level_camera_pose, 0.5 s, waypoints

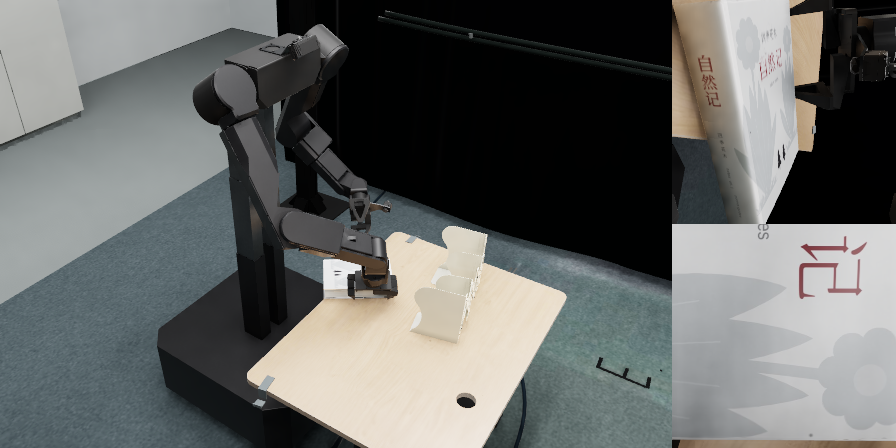R 104 1237 1432, -1 95 32, 100 1 2, 97. L 81 1163 1670, 2 29 -96, -7 -95 -29, 97. Base. Camera 1259, 0 56 83, 100 0 0
R526809608499595532600501502097 L520791668502529404493405471097 B500500500

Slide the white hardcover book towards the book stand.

R526808612499594534600500502098 L515795667501527404496404473097
